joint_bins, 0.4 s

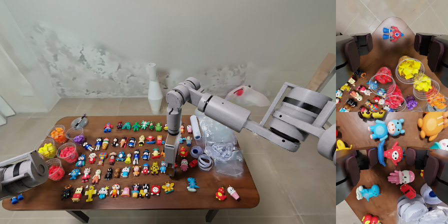R joints -21 104 23 -42 56 92 -26, 481 -20 17, 0 0 -100, 96 -27 0, 57. L joints -129 -80 69 -103 19 143 -98, 357 703 134, -7 7 -99, 72 69 0, 100. Torso joints 314. Base. Camera 60 1 801, 73 0 -68, 0 -100 -1

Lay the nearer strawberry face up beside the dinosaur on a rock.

138 127 132 121 134 141 132 140 128 128 128 128 128 128 128 250 128 128 128 128
